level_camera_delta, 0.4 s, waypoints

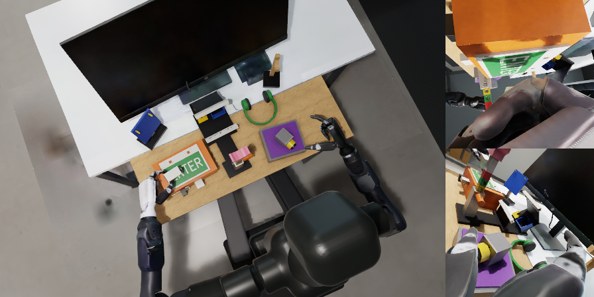R 306 1280 313, -99 8 10, 4 -55 84, 98, tips 19 63 174, 20 177 182, 0 92 117, -19 97 120, -36 104 117. L -195 1308 157, 65 45 61, -60 -18 78, 31, tips -3 93 164, -2 143 176, 10 97 113, 24 100 112, 41 104 109. Camera 1456, 0 98 20, 100 0 0

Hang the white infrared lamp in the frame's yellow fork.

L543478538514515550469t500500500
